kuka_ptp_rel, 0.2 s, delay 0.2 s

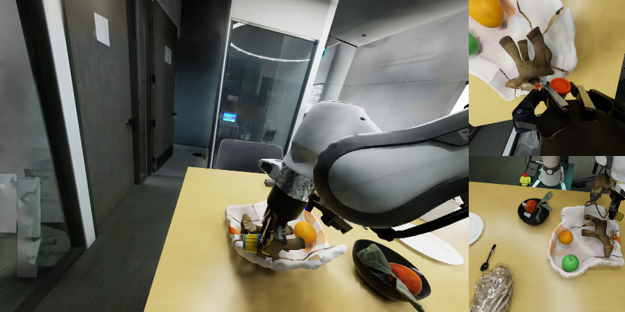R joints 3 1 39 -134 5 143 -37, 395 372 120, 5 15 -99, -97 26 -1, 49. Camera 106 520 441, 93 -14 -33, -9 -98 16

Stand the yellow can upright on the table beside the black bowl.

PTP_REL {A1 -3.03, A2 1.85, A3 -3.78, A4 6.25, A5 -0.92, A6 -12.59, A7 4.46}
GRIP(9.2)
